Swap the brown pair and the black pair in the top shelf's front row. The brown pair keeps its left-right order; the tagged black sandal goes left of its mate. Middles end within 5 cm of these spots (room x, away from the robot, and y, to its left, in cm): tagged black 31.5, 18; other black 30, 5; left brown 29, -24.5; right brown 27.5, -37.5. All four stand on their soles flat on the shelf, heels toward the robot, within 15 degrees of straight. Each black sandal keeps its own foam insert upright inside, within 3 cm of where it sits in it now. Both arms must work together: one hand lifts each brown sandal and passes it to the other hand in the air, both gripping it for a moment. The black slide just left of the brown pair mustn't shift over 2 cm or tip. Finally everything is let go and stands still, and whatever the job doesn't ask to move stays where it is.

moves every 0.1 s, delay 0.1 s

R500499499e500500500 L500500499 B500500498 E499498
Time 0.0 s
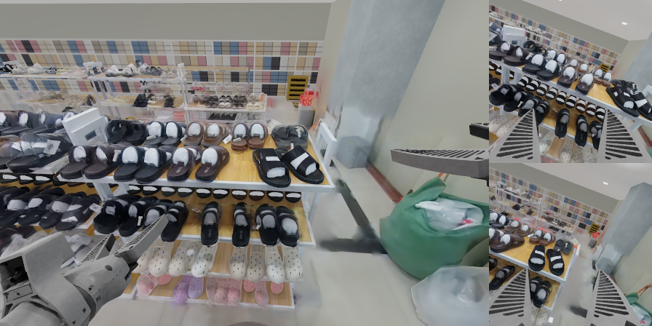C533 R576539324497533594595472513119e627556215 L442591327499536593593466514119e414527173 E500533

R499499500500500501500e500502501
R497498501500499503500e500504503
R495496502501498504500e499507505
R495494503501497506500e499509508
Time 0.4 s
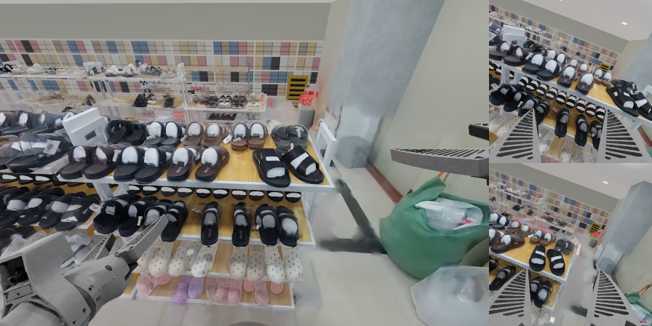C533 R576539325496533594596474514119e627557216 L442591327499536593593466514119e414527173 E500533

R496493504501497507500e499510510
R497492505501498507500e499511511
R495491505501497508500e499511513
R493490506502496509500e499514516
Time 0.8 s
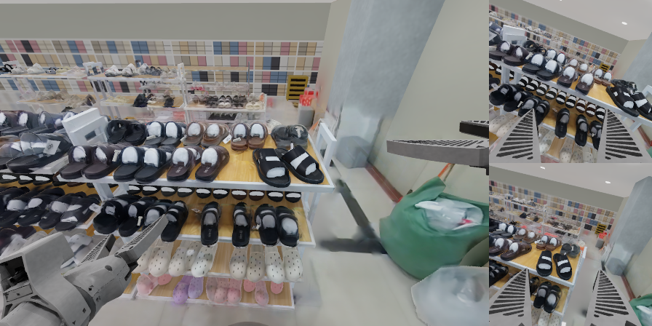C533 R574537327489532594597484517119e626561220 L442591327499536593593466514119e414527173 E500533

R492489507502495510500e498515518
R492489508501495510500e498514520
R493488509501495511500e498514522
R491488509501494511500e497515524
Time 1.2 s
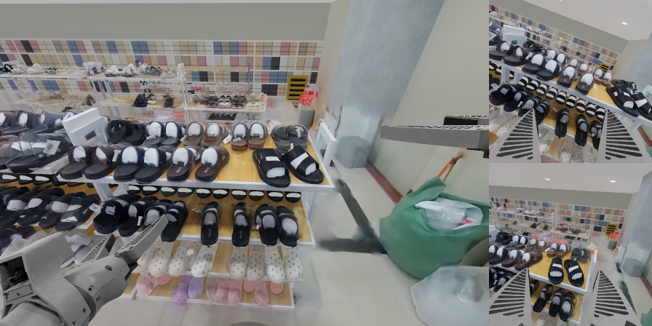C533 R570534330477529593597498524119e625566228 L442591327499536593593466514119e414527173 E500533

R490488510501493512500e496515526
R489488511500492512500e495515529
R489488513500492512500e495513531
R487488513500491512500e494512532
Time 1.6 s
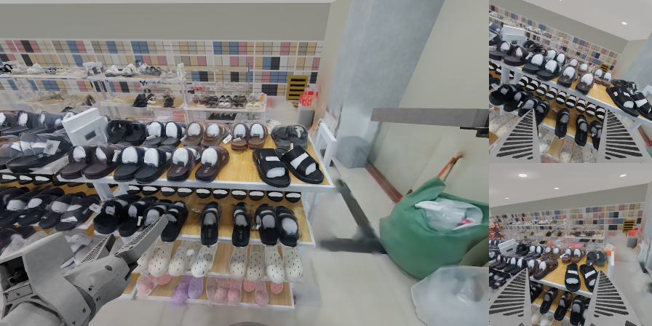C533 R564530334462525589592516535119e624572239 L442591327499536593593466514119e414527173 E500533

R485488514499491511500e493511534
R483489516499491511500e493508536
R479489515498489511500e491507536
R479490516497489510500e491505538
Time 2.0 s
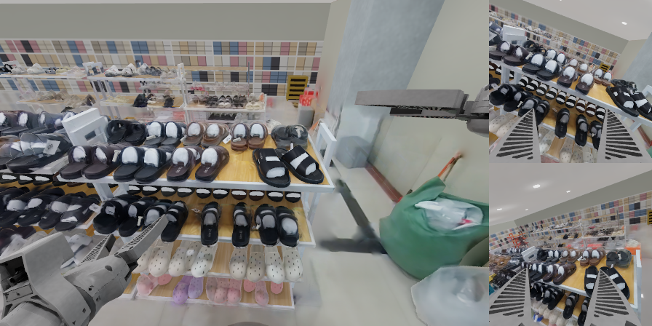C533 R556528341446520582582532547119e620577252 L442591327499536593593466514119e414527173 E500533

R477492517497489508500e490502538
R472493516497488507500e489501538
R470494516496488506500e488499539
R469496517495488505500e488496538
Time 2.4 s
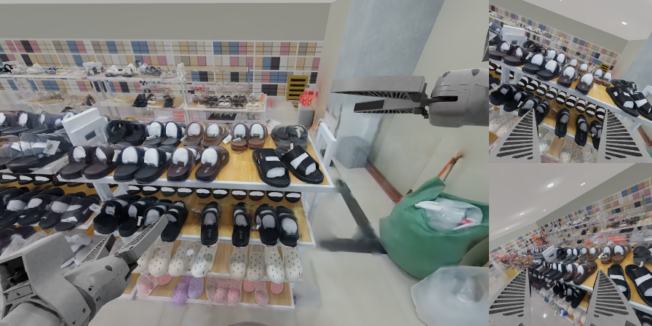C533 R545527348430518569569545557119e616578267 L442591327499536593593466514119e414527173 E500533

R466498515495488504500e487494537
R464500514495488502500e487492536
R463503514494488501500e487489536
R463506514494489499500e487487535
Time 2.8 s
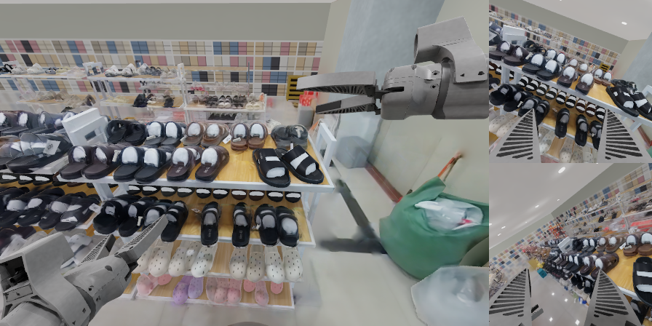C533 R529530353418521553555555563119e611576282 L442591327499536593593466514119e414527173 E500533

R462509513494490497500e487485534
R463512511494490495500e488483532
R465515510494491494500e489481530
R467518510494492492500e489480528
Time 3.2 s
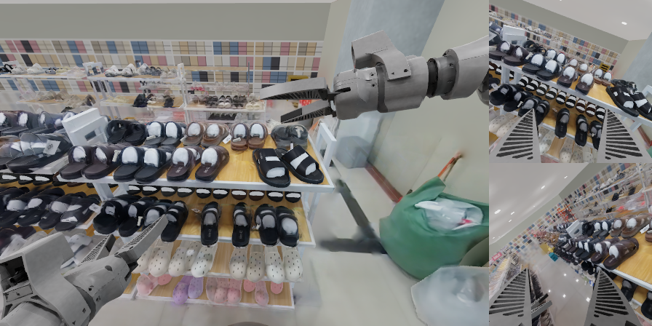C533 R512537357412531536547561564119e606571295 L442591327499536593593466514119e414527173 E500533

R470523509494493491500e489478527
R474524508494493490500e491477524
R478528508494494489500e491476522
R484529509495496488500e492475520
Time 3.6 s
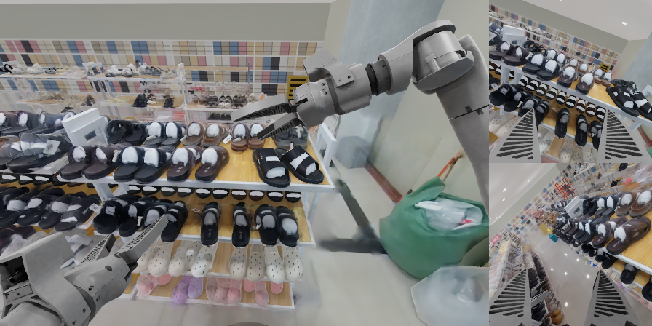C533 R500550360414547521549562562119e602563305 L442591327499536593593466514119e414527173 E500533

R490532510496497486500e494475518
R497534512496498485500e494474516
R504533513497500485500e496475514
R510532514497501485500e497475511
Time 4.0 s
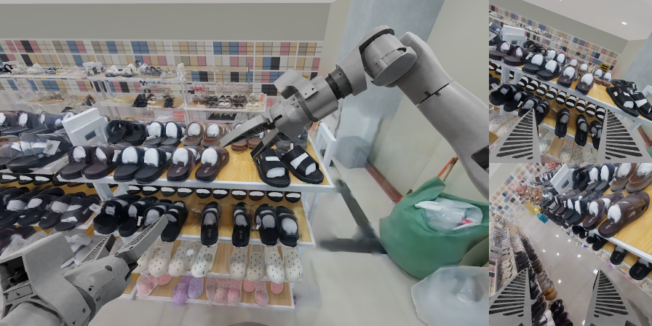C533 R496567363425565513558556558119e599553312 L442591327499536593593466514119e414527173 E500533

R515532515497502485500e498475510
R521530517498502486500e499474509
R527528518498503485500e499475507
R533525519499504485500e500475506
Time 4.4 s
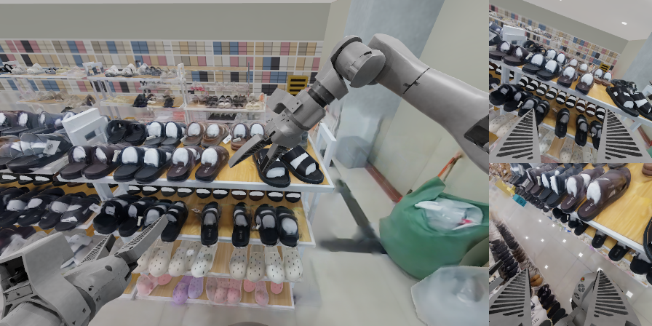C533 R504583368442581510571545553119e598544316 L442591327499536593593466514119e414527173 E500533

R535520518499504486500e501476504
R540518519500505486500e502476503
R543515519500506486500e502477502
R545511519500506487500e502478501
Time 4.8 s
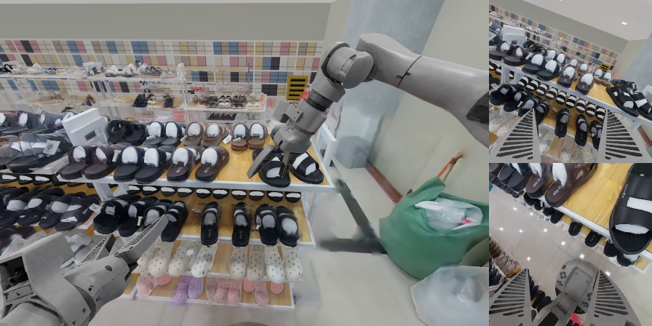C533 R519595374461591510583530547119e599535317 L442591327499536593593466514119e414527173 E500533

R544507518501506488500e503479500
R543504515501505489500e503481499
R543502515501506490500e503482499
R543500515501506490500e503483498
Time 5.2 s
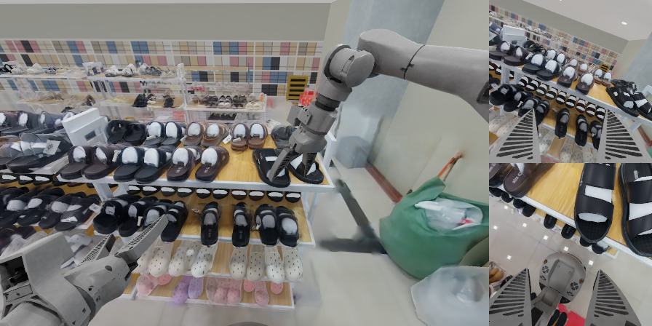C533 R535599379476596512590518540119e600529317 L442591327499536593593466514119e414527173 E500533

R540498513501505491500e502485498
R535497511501504492500e503487498
R531497508501504493500e503489498
R526496507501503495500e504491497
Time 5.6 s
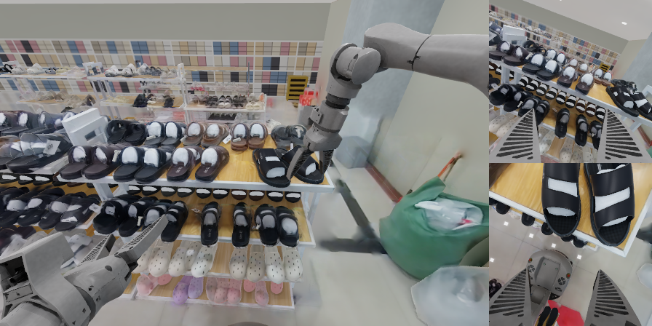C533 R553600384491599513595504532119e600523317 L442591327499536593593466514119e414527173 E500533

R521496505501503496500e503492497
R516497504501502497500e503494498
R509497503e502497499
R504498502e501499499
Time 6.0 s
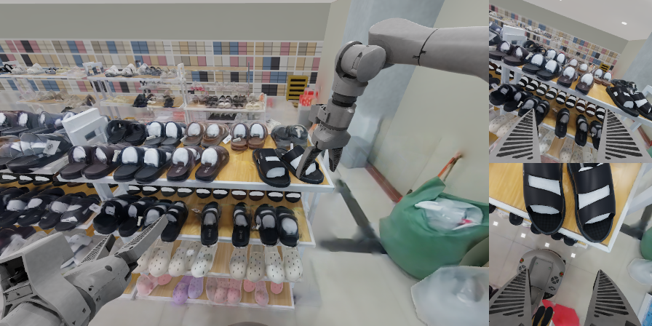C533 R560600385496599514596500529119e601520316 L442591327499536593593466514119e414527173 E500533

R503499501
R502499500
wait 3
B504502500
B508505500
B512507501
B516510501
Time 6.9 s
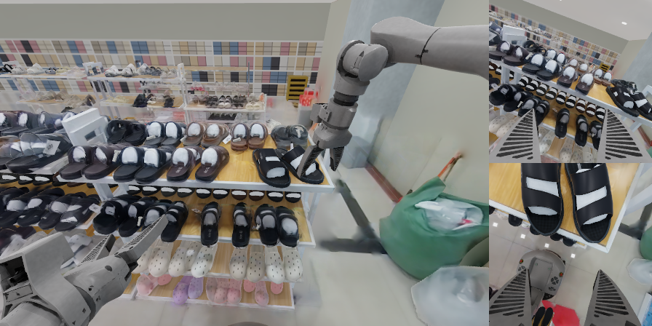C533 R561599386496599515596499528119e601520316 L442591327499536593593466514119e414527174 E500533

B517511501
B518512501
B518512501
B518512501
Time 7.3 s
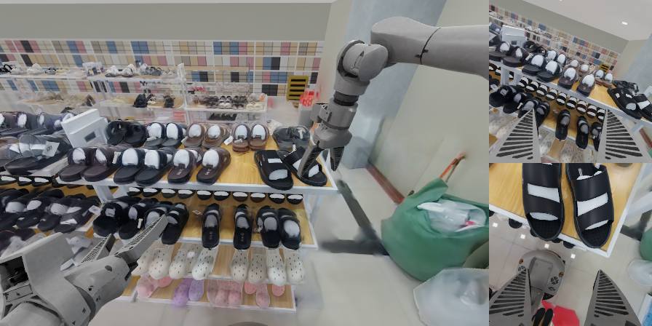C533 R563593384496599515596499529119e604514314 L444585324498536593593466515119e417521170 E500533

B518512501
B518512501
B518512501
B518512501
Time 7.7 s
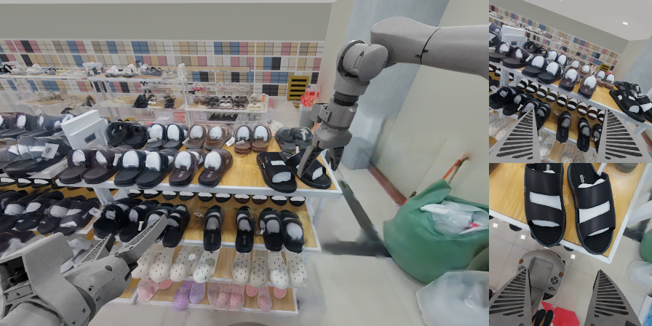C534 R560600383496599515596499530119e601520313 L441591323498536593593466515119e415527169 E500533

B518512501
B519512501
B519512501
B519512501
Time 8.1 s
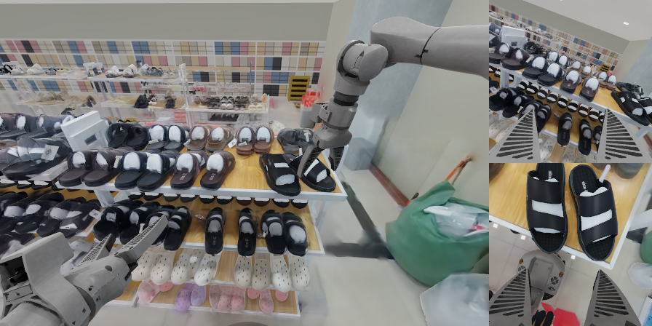C533 R561594382496599515596499528119e601514311 L441585323499536593593466514119e413521170 E500533

B518512501
B518512501
B518512501
B518512501
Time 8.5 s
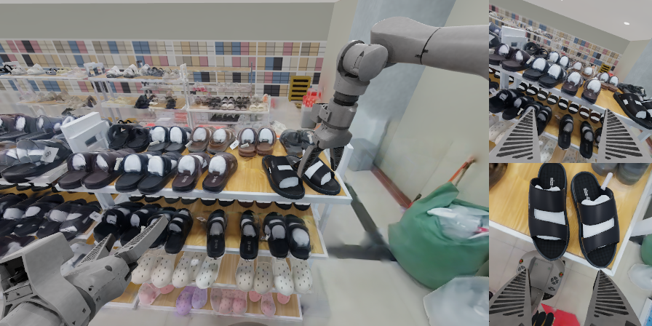C533 R559599383496599515596499529119e600520314 L440591324498536593593466515119e414527170 E500533

B518512501
B518512502
B518512501
B518512501
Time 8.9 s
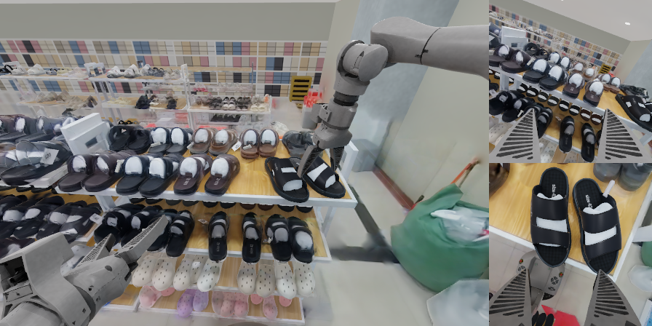C533 R561598384496599515596499529119e602519315 L442590325499536593593466514119e415526171 E500533

B518512501
B518512501
B518512501
B518512501
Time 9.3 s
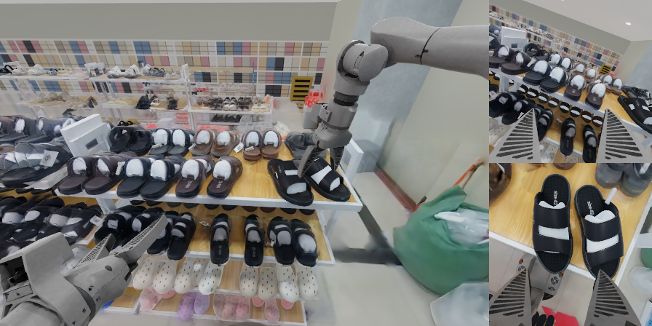C533 R563599383496599515596499528119e603520313 L444591325499536593593466514119e415527171 E500533

B518512502
B519512502
B519512501
B519512501
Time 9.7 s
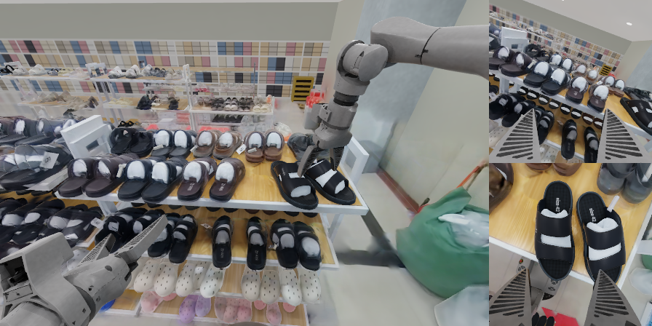C533 R563599383496599515596499529119e604520314 L444591323498536593593466515119e418527170 E500533

B518512501
B518512501
B518512501
B518512501
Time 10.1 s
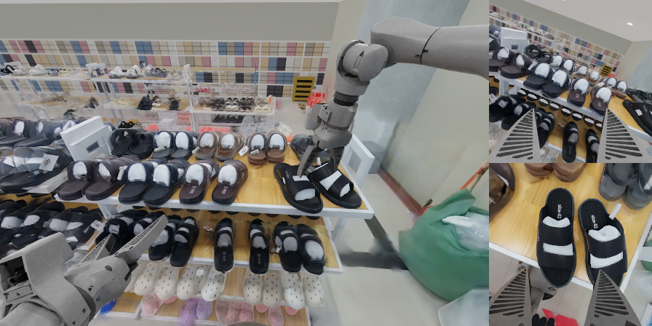C533 R561598383496599515596499529119e601519313 L442590324499536593593466514119e414526170 E500533

B518512501
B518512501
B518512501
B518512501
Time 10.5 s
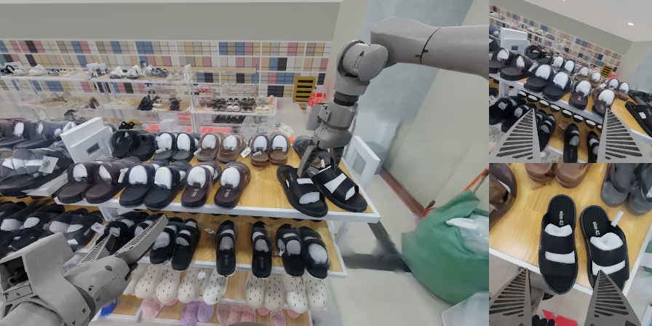C533 R561598386496599515596499529119e602518316 L443589326498536593593466515119e416525172 E500533

B518512501
B518512501
B518512501
B518512502
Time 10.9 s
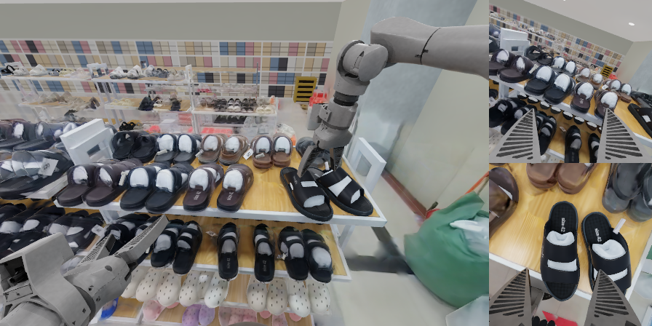C533 R560598383496599515596499529119e601519313 L441590323498536593593466515119e414526170 E500533

B518512502
B519512501
B519512501
B519512501
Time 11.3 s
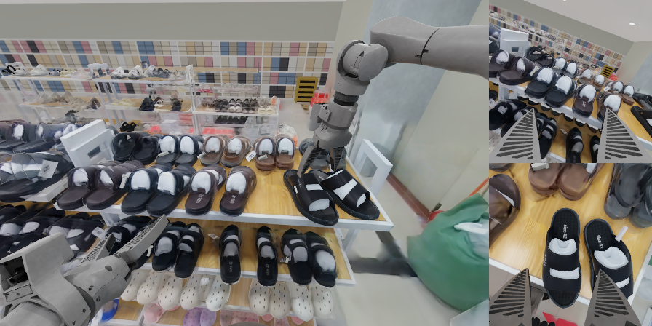C533 R561598386496599515596499529119e602519316 L442590327498536593593466514119e415526173 E500533

B518512501
B518512501
B514509501
B510507501
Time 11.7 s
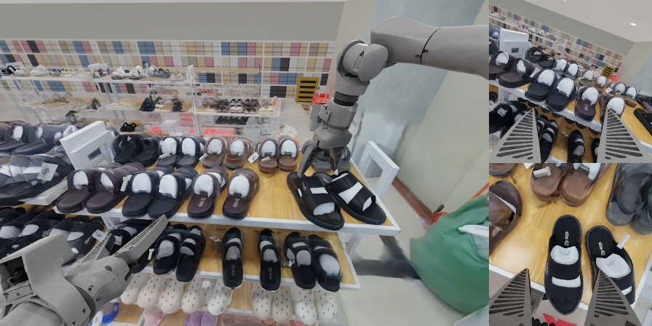C534 R559604384496599515595499531119e602525314 L442596322497536593593466516119e417532168 E500533

B506504501
hold
hold
hold
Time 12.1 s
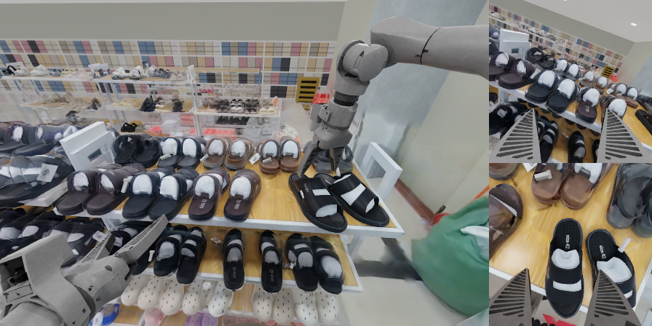C534 R560604383496599515595499531119e602525314 L442596322497536593593466516119e417533168 E500533

hold
L509501509501502502487
L518502517502504503487
L525502523503506504495
L528502526504506505500
L529502527505506505500
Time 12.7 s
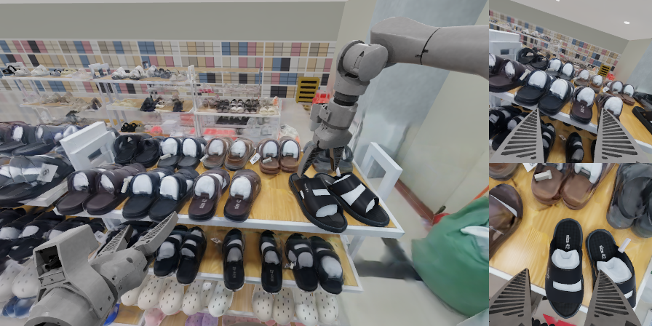C533 R560593384496599515595499530119e602513314 L449586330501534594595470510105e413533173 E500533

L518499518503504503500
L517500518503504504500
L523502522503505505500e487536529
L527502526504506505500e486540536
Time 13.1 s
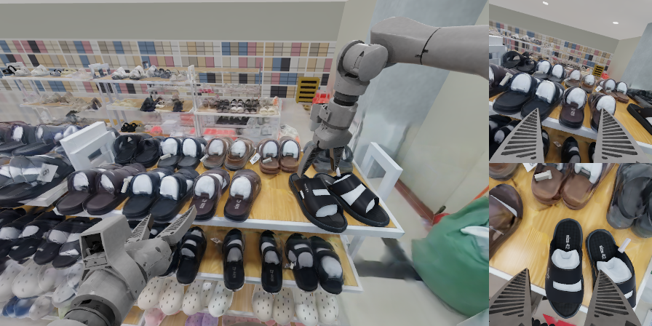C533 R560593384496599515595499530119e602513314 L458587337505531595597475503105e409549181 E500533

L519499519504505503500
L518500519504504504500
L524502523504505505500
L526501527504506505500
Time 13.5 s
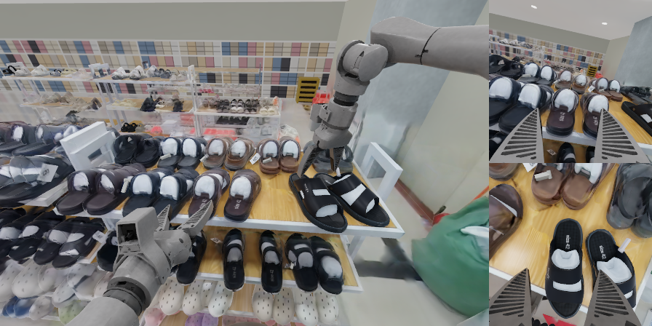C533 R560593384496599515595499530119e602513314 L467589345510527596598480495105e406562192 E500533

L516499519503504504500
L516499519504503504500
L523503523504504504500
L525502527505505505500
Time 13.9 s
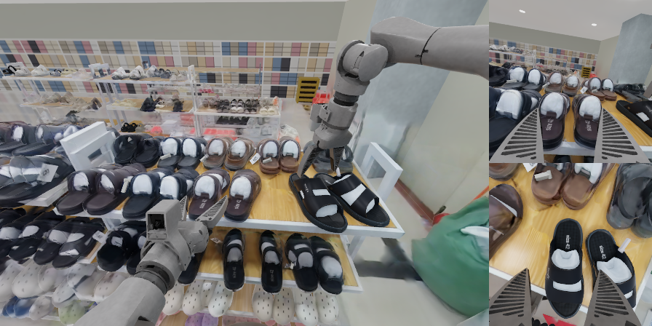C533 R560593384496599515595499530119e602513314 L477590353515523596598485488105e406572203 E500533

L515499520504503504500
L516499519504504504500
L522502521504505504500
L521502522504504504500
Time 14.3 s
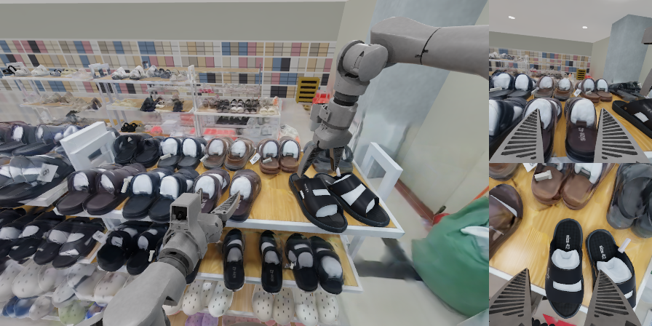C533 R560593384496599515595499530119e602513314 L485591361520519596598491482105e407579214 E500533

L516500519503503503500
L509499512502502502500
L508499509502501502500
L509501509502502502500
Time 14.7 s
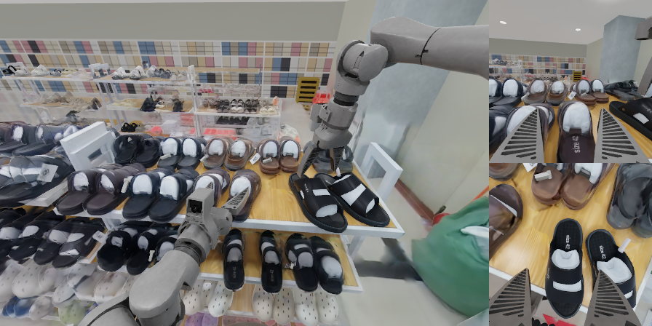C533 R560593384496599515595499530119e602513314 L491592367523516596597495478105e409584223 E500533

L508501509
L507500507501501501500
L505499506501501501500
L504500505
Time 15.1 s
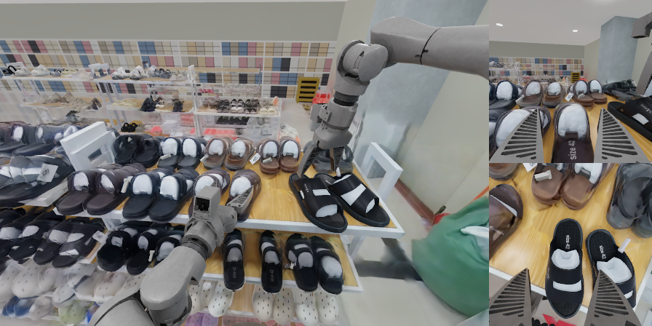C533 R560593384496599515595499530119e602513314 L494592370524515596597497476105e410586226 E500533

L504501505501501501500
L504501505
L504499504501501501500
L504498504
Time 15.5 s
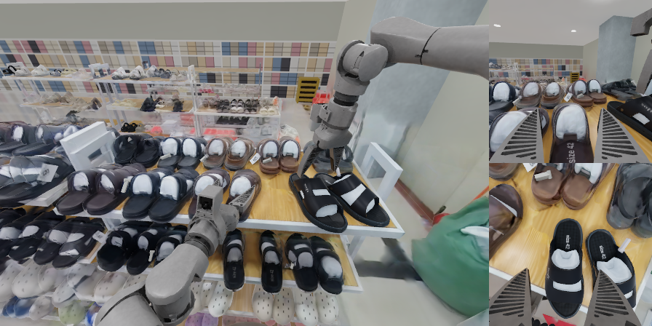C533 R560593384496599515595499530119e602513314 L495593371525515596597498475105e410587228 E500533

L503500502
hold
hold
hold
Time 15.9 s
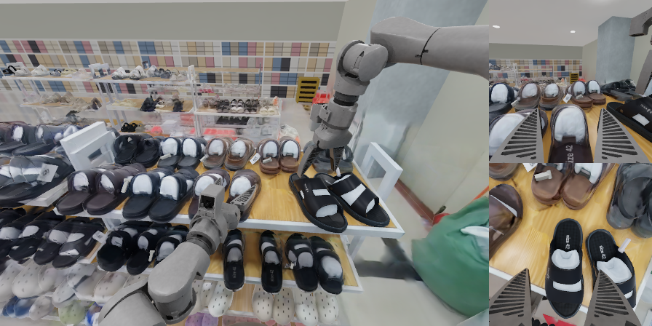C533 R561593384496599515595499530119e602514314 L496593372526514596597499474105e411587230 E500533

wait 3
R500506500499501499492 L502504505500499501500
R499512499498501499492 L503507509500498501500
R497510499 L500504509
R498512499497501499500e493493503 L500504509501497500500
R498514500497502499500e490491505 L502507510501497500500
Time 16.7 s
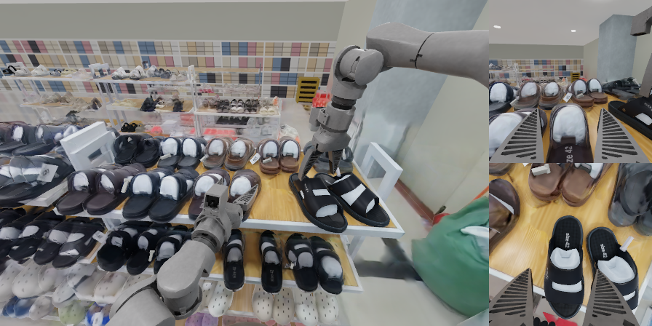C533 R561597382498599512596499529111e600514315 L498595375524515596597500476105e413589232 E500533

R496503505 L501504509
R497506504500501499500 L500504509500497500500
R499513502498501499500 L501506510500497500500
R498512501e493494503 L501505508
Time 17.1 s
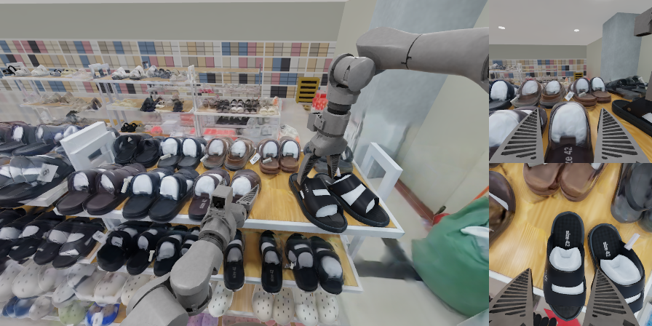C533 R561600383499600509596498528111e598512316 L499599378521515597598500479105e417591234 E500533

R498512498e496491501 L500505507501498500500
R496507505501500500500 L501508508
R497507504 L500506506
R498511502 L500506506500498499500
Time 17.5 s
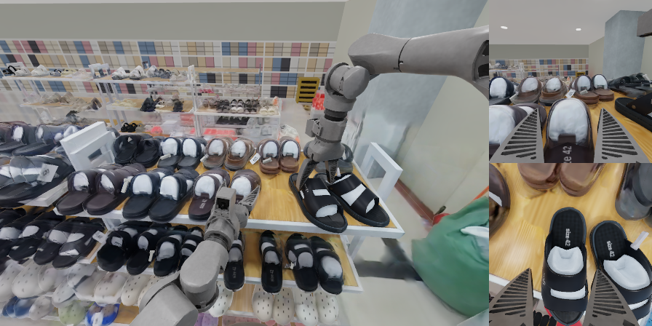C533 R561605382500600507596498528111e596511317 L499602381519515597598501481105e419593237 E500533

R498514502499501500500e495499502 L501509506
R497511501e495495502 L500506505
R497506505 L499507504
R497510505 L500510504
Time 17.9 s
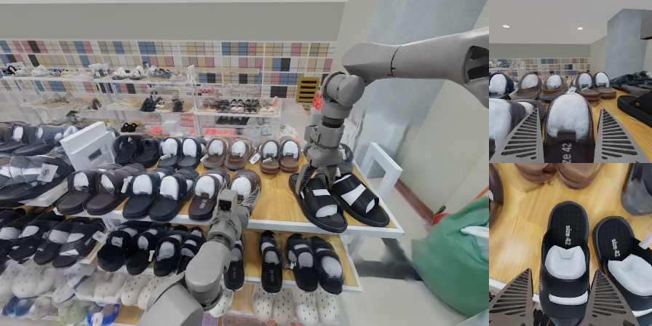C534 R560621381500600506596498528111e595523318 L499617382516515598599500483105e422605236 E500533

R498511502 L501508503
R497506501 L500501502
R498501502e500496500 L500498501
R498501502501500500460e500495499 L500498500501500500460
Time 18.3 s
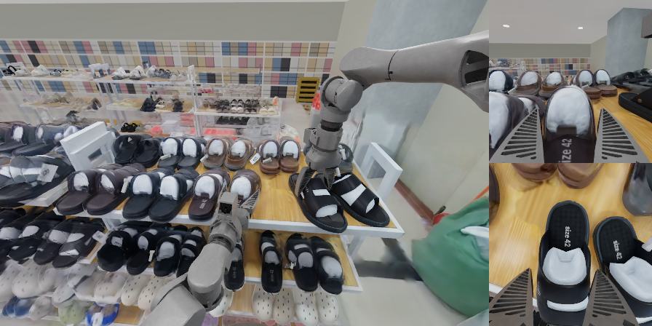C534 R560624382501600506596498528111e594524318 L499620383516515598599500484105e423606237 E500533

R498499504502500500460 L500498500501500500460
R498500502501500501460 L500499500500500500460
R498499501500501501460 L500499500500500500460
R499500501500501500460 L500499500500500500460
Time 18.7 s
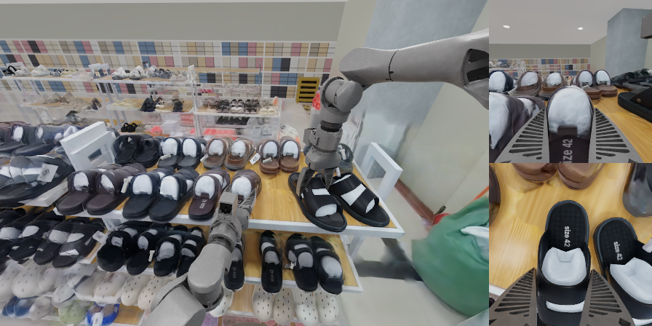C534 R560624382500600507596498528095e595524318 L499620383516515598599500484080e423606237 E500533

R500500499500500500460 L500499500500500500460
R500494500 L498492493502500499490
R500488500 L497484487504500499490
R501483499 L496476486506499499490
